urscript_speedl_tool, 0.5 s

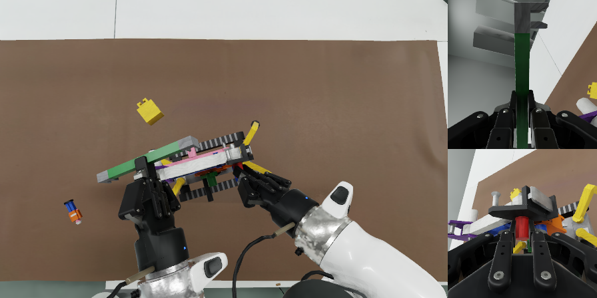R 41 493 8, -62 57 53, 74 66 16, 20. L -132 389 17, -29 17 94, 30 95 -8, 14. Camera 748, 0 99 11, 100 0 0

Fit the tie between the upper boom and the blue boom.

speedl(in_tool([0.000, 0.000, 0.000, 0.00, 0.00, 0.00]), a=5) # right
rq_move(255) # right
speedl(in_tool([0.072, 0.042, -0.026, 0.15, 0.02, 0.31]), a=5) # left
rq_move(255) # left
